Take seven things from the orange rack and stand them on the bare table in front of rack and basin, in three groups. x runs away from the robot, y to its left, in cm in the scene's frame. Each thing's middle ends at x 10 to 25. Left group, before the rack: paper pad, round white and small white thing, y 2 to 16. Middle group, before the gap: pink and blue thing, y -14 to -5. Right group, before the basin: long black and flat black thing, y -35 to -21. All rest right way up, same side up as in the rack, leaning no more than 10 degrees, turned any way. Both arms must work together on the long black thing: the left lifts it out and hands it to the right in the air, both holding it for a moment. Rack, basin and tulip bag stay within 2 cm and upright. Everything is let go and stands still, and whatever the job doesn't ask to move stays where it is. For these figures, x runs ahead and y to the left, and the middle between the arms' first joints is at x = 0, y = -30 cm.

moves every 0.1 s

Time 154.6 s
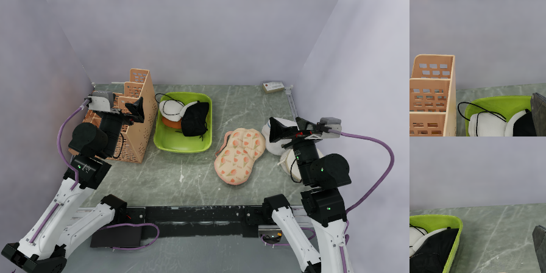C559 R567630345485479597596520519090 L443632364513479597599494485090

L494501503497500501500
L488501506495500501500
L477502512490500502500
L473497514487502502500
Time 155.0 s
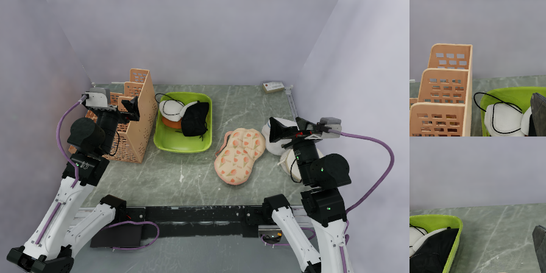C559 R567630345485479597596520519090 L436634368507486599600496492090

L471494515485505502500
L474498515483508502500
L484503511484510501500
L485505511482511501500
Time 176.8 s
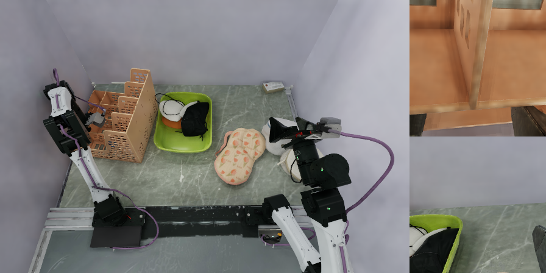C559 R567630345485480597596520519090 L367725383519596481500481402061

L492473528514500507500
L493478524512500506500
L495484518509500505500
L496485518509500505500
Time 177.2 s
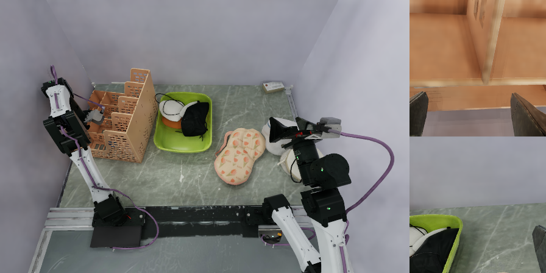C559 R567630345485480597596520519090 L366723385517597484500484401061

L495485518509500505500
L495486518509500505500
L495486517509500504500
L496489515508500504500
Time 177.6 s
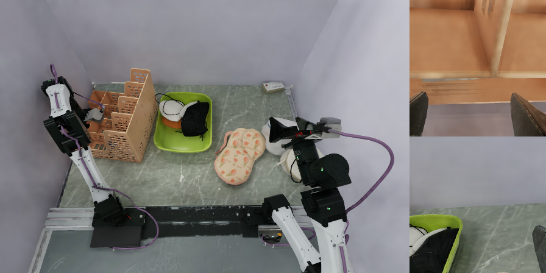C559 R567630345485480597596520519090 L366721386516598486500486401061

L496491512507500503500
L495493510506499503500
L495497509505499503500
L496500507503499502500
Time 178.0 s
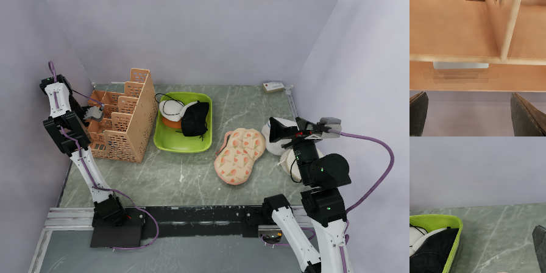C559 R567630345485480597596520519090 L365718388514599491500491400061

L497502504
L499503501
L500503500
L500503499
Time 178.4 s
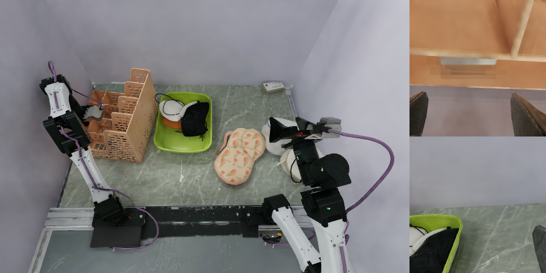C559 R567630345485480597596520519090 L364718389513599493501493400061

L501502498
L501502498
L501502498
L501502498
L501502498
L501502498
L501502498
L501502498
L501502498
L500502498
L500502498
L500502498
L501510498498501499500
L502517497497501498500
L502525497495501498500
L502529498495501497500
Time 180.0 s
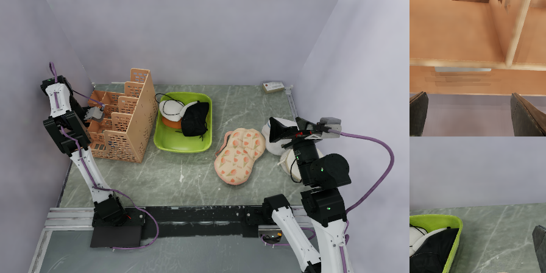C559 R567630345485480597596520519090 L365720388514599491501490400061

L500527501497501498500
L498526501
L497523502
L496519503
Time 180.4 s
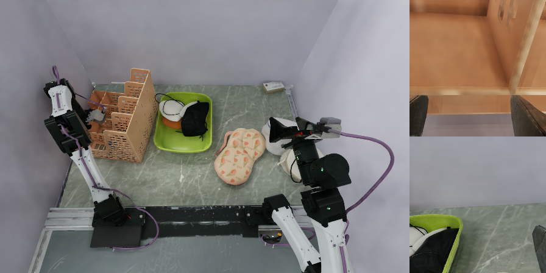C559 R567630345485480597596520519090 L365725388515598488501488401061

L495519503
L495520503
L495521502
L495521501
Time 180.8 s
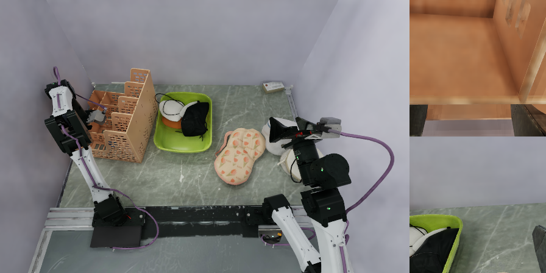C559 R567630345485480597596520519090 L365727389515598489501489401061

L495519501
L494518501
L493518501
L494516501
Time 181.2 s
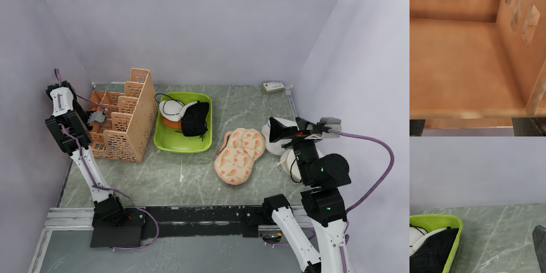C559 R567630345485480597596520519090 L365729389515598488501488401061

L494514501
L494512500
L494511500
L494511500
L494511500
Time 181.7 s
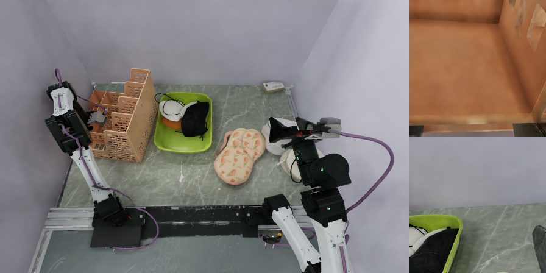C559 R567630345485480597596520519090 L365729389515598489501488401061

L495510499
L496509500
L498506501
L499503503
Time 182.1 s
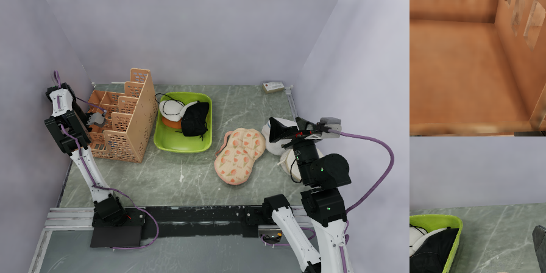C559 R567630345485480597596520519090 L364731388516598488500487401061

L499503503
L499502503
L500502502
L500502501
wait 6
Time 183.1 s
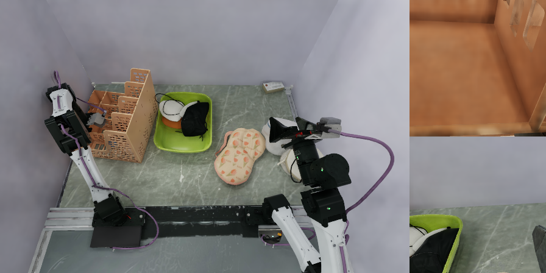C559 R567630345485480597596520519090 L364731388516598488500487401061

L499501500500500500460
L499501501500500500460
L500501499499500500460
L500501498499500500460
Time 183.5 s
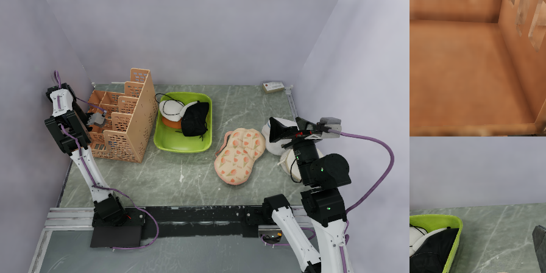C559 R567630345485480597596520519090 L363732389516598488499488401051

L500501498499500500460
L501494498
L502487498
L504471497500499501490
L504456499503499502490
L506437498507499504490
L508420496510499506490
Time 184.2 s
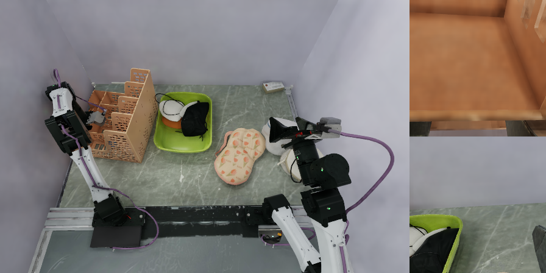C559 R567630345485480597596520519090 L363729390514599491500491400051

L509424494509499505490
L500500500500500500490
L500500500500500500490
L500511499
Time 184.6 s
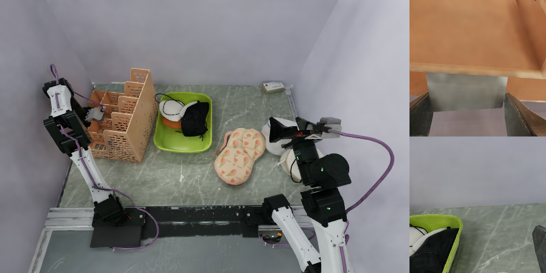C559 R567630345485480597596520519090 L363726392512599495500495400051

L502492497
L501476498
L502475497
L502475497
L502468496
L502461495
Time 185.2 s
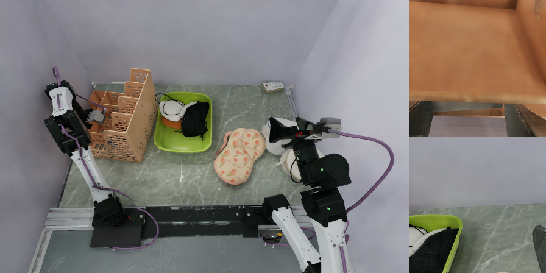C559 R567630345485480597596520519090 L363727392512599494500494400051

L503447494503500502490
L503437492505500502490
L504432488506500503490
L505430485507500504490
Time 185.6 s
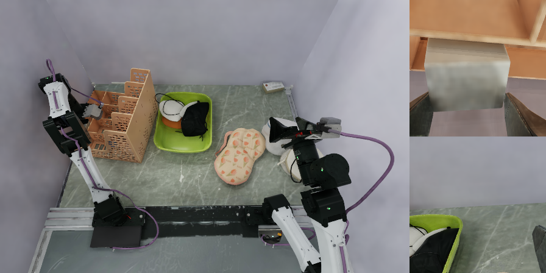C559 R567630345485480597596520519090 L363714392510600499500499400051

L506446487505500503490
L504463489503500502490
L503479492
L502488493
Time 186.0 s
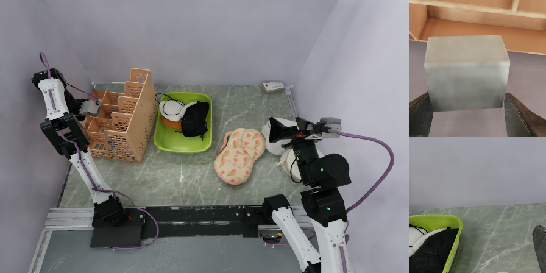C559 R567630345485480597596520519090 L364706391507600503500503400051

L502488494
L502488494
L501488495
L500489497
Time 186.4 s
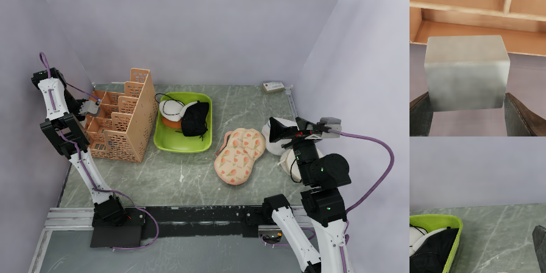C559 R567630345485480597596520519090 L364705389508600501500501400051

L500490499
L499493499
L499497500
hold
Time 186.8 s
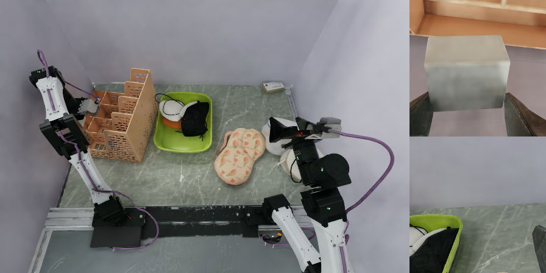C559 R567630345485480597596520519090 L364702389507600503500503400051

L499503501
L499503501
L499503501
L499503501
L499503501
L499503501
L499503501
L499503501
L500502497500497499490
L501502492500494499490
L502501484500489498490
L505498478500484497490
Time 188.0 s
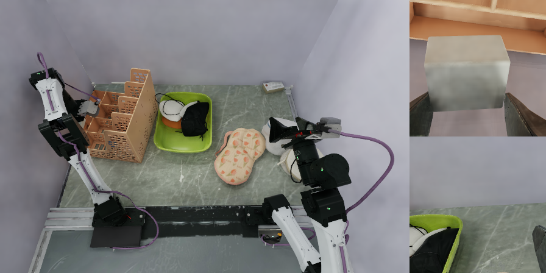C559 R567630345485480597596520519090 L364704386508600501504500400051

L506492473501479497490
L507490470502475497490
L510493467502473495490
L512496466502471494490
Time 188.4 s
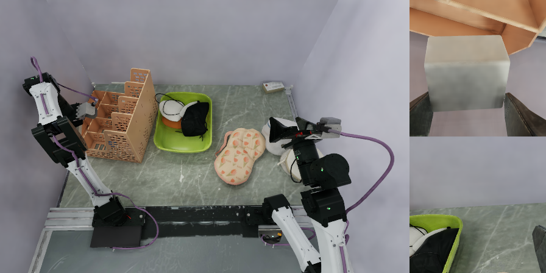C559 R567630345485480597596520519090 L365701375509600502526499403051

L513499467502471494490
L515501468502470494490
L516503468502470494490
L516504469503470494490
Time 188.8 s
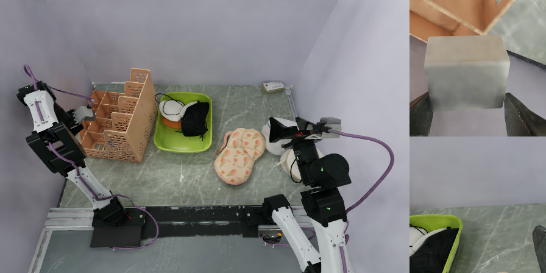C559 R567630345485480597596520519090 L368700363511599504551498414051

L516505470503470494490
L516506471503470494490
L517509472503470494490
L518511473503470494490
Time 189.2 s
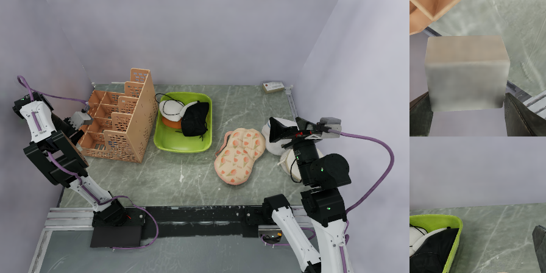C559 R567630345485480597596520519090 L371701353512599507570497429051

L518514474503469494490
L518515476503470494490
L519518477503470494490
L519521478502470494490
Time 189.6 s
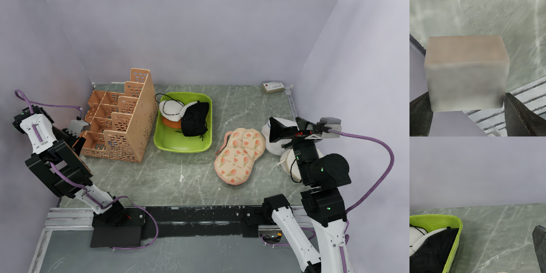C559 R567630345485480597596520519090 L376705341513599511589494454051

L519523481502470495490
L518523483503470495490
L516524486503470495490
L515524487503470495490
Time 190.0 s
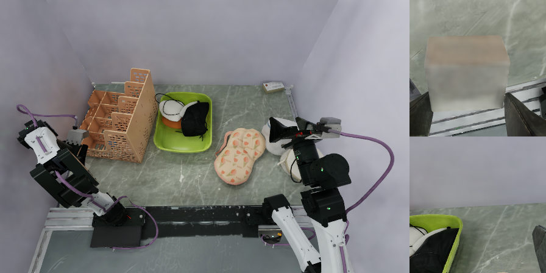C559 R567630345485480597596520519090 L381710333512598513597492477051

L513525490503470495490
L513527492503471495490
L512530495504473496490
L510532498504477496490
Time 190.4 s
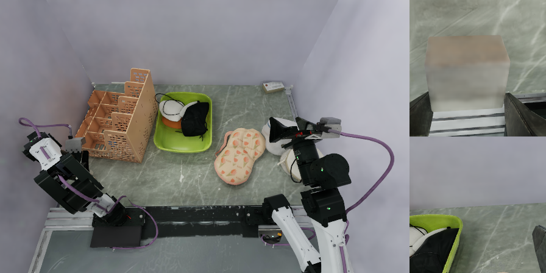C559 R567630345485480597596520519090 L384718327510598516599489507051

L507525502504483497490
L503524506504490498490
L501522509504494499490
L502524508504496498490
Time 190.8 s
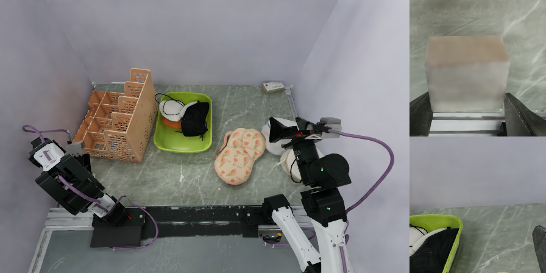C559 R567630345485480597596520519090 L385724326507598518598490517051

L503521507503497497490
L503520506502498497490
L504519505502499496490
L505519504502499496490
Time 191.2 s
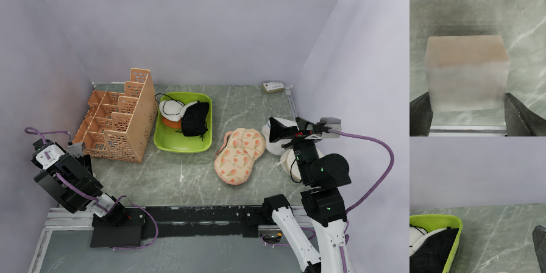C559 R567630345485480597596520519090 L384727327507598519598490518051

L506519504502499496490
L506519504502499496490
L505518504502499496490
L506516504501499496490
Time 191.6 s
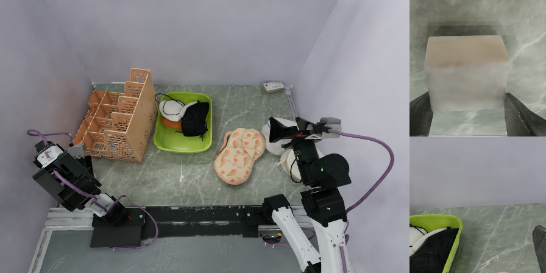C559 R567630345485480597596520519090 L384730327507598519598490518051

L506513503501499496490
L507511503501499496490
L508510502501499496490
L508510501501499496490
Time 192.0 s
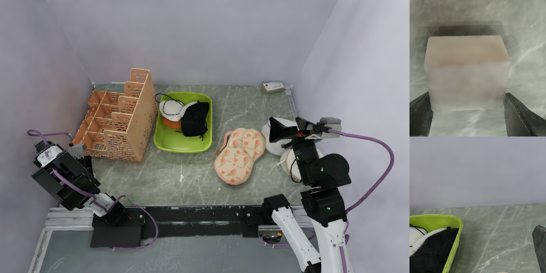C559 R567630345485480597596520519090 L383730328506598520598490518051

L509510501501499496490
L508508501501500496490
L505504502
L504503503
L504503503
L504503502
L503503502
L503503502
L504503502
L504503502
L504503502
L504503502
L504503502
L508503502
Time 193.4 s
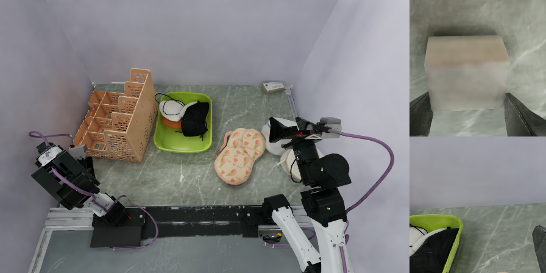C559 R567630345485480597596520519090 L384732328508598519598489519051

L512503502
L512503502
L511503502
L511503501500501497516
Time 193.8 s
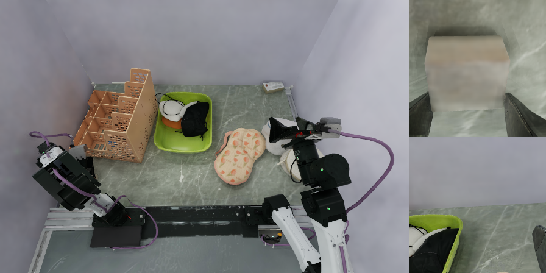C559 R567630345485480597596520519090 L384732328506598520598490519051

L511503500500501497516
L511503500500501497515
L504499500
L499496501
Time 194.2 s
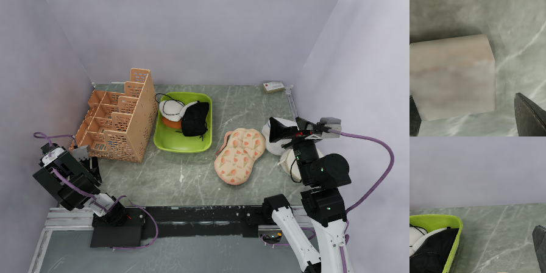C559 R567630345485480597596520519090 L388734328510597521597486519066

L497496500
L497496500
L496487500
L494478501
L486464508501501504500
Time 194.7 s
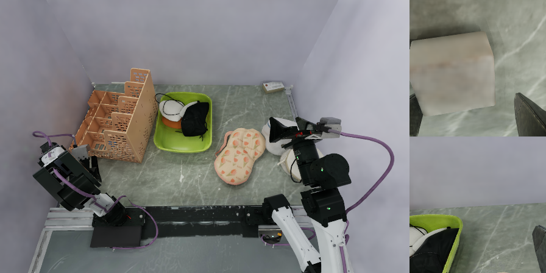C559 R567630345485480597596520519090 L387731329510597521597486519066

L480454514502501507500
L472449525504502512500
L468449532505503515500
L467450541507503516500
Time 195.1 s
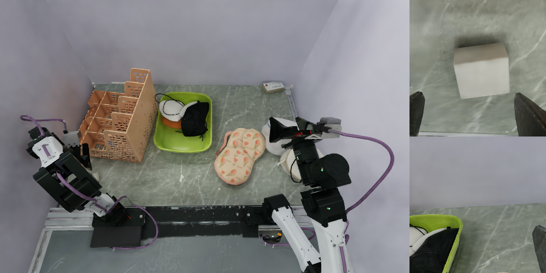C559 R567630345485480597596520519090 L381719337503596527599493515066

L467452546508502516500
L475462545508501511493
L483472542508500506493
L488478539508500503494
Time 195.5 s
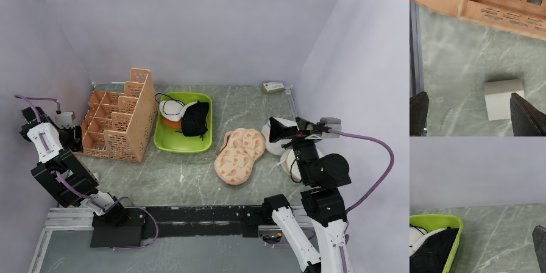C559 R567630345485480597596520519090 L373705353493592537599503511060

L491483530507500502500
L496484536509500499500
L500486541510500497500
L502486550512500495500
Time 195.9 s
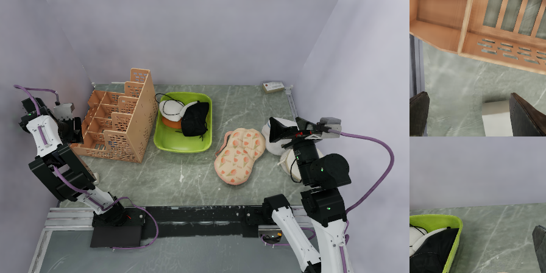C559 R567630345485480597596520519090 L373702362495590543599500510059

L501488543511500496500
L502490545511499496494
L503490547511498495494
L505491554512498495495
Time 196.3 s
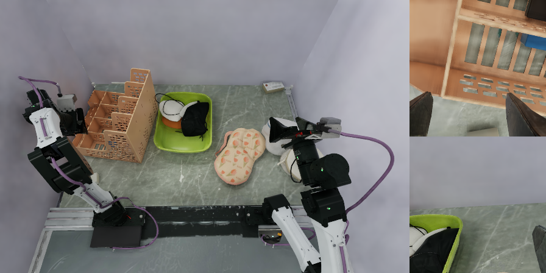C559 R567630345485480597596520519090 L376701373501588548599493510053

L503491547511499496500
L503492546511499497500
L503492548511499497500
L505492555511499498500
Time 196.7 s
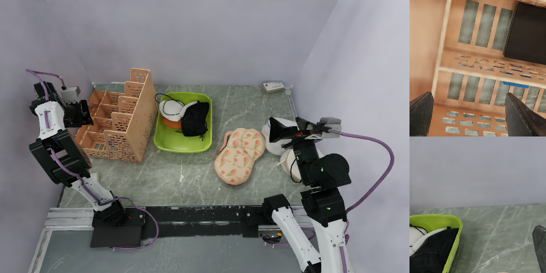C559 R567630345485480597596520519090 L379702385506584553599487510053

L504493547510499498500
L505493547510500500494
L504491548511500502494
L505490555512501504500
